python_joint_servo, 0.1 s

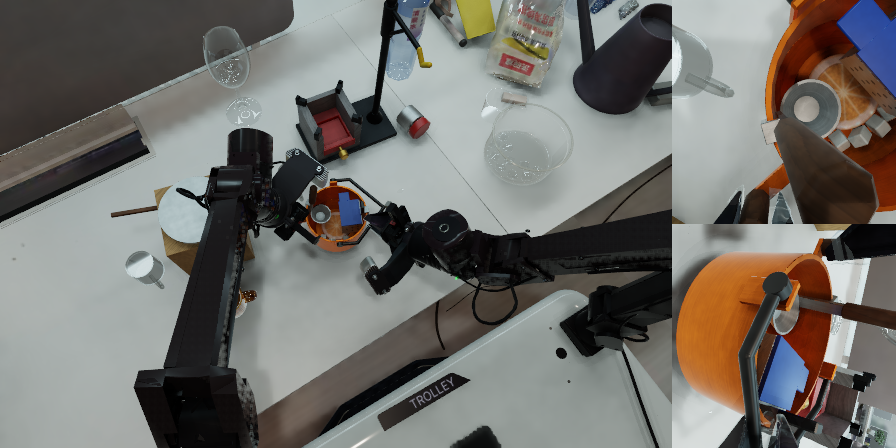R joints 44 88 33 27 19 -83, 327 -69 80, 79 35 -50, 46 21 86, 6. L joints -29 122 108 -58 13 39, 410 51 79, 12 -32 -94, -94 -35 0, 13. Camera 117 126 771, 32 -18 -93, -48 -87 1
right.servo_j([0.768, 1.540, 0.583, 0.466, 0.331, -1.457])
right.gripper.move(0.006)
left.servo_j([-0.515, 2.133, 1.880, -1.010, 0.224, 0.687])
left.gripper.move(0.013)

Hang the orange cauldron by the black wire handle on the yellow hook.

right.servo_j([0.789, 1.537, 0.587, 0.476, 0.377, -1.516])
right.gripper.move(0.000)
left.servo_j([-0.515, 2.135, 1.880, -1.007, 0.221, 0.689])
left.gripper.move(0.000)
